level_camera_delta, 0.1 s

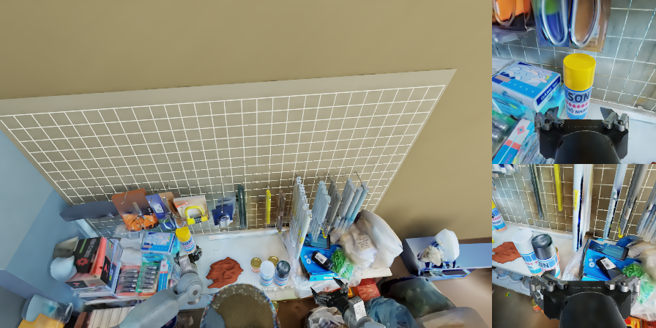R 275 1085 384, -29 56 77, 93 -1 36, 104. L -323 1158 576, -27 55 79, 94 -2 33, 86. Camera 1283, -2 71 70, 100 3 0

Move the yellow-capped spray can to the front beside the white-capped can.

L488506526500499500500
